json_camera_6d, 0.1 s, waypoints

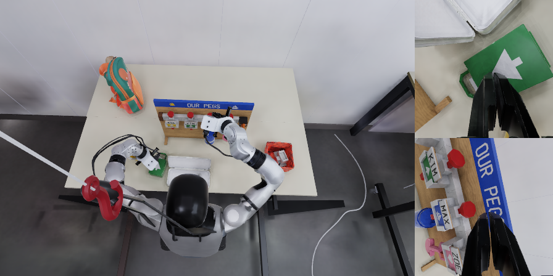R 25 -93 889, -42 -48 77, 25 -88 -41, 0. L -241 116 1080, 42 44 79, -68 73 -5, 0. Camera 1069, 1 -46 -89
{"right": {"position": [0.025, -0.093, 0.889], "rotation": [-0.872, -0.019, -0.489, 0.248, -0.879, -0.408], "gripper": 0.000}, "left": {"position": [-0.241, 0.116, 1.080], "rotation": [0.601, 0.517, -0.609, -0.680, 0.732, -0.050], "gripper": 0.000}}

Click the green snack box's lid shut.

{"right": {"position": [0.025, -0.093, 0.890], "rotation": [-0.872, -0.015, -0.490, 0.244, -0.880, -0.408], "gripper": 0.000}, "left": {"position": [-0.240, 0.113, 1.079], "rotation": [0.601, 0.521, -0.607, -0.680, 0.732, -0.044], "gripper": 0.000}}
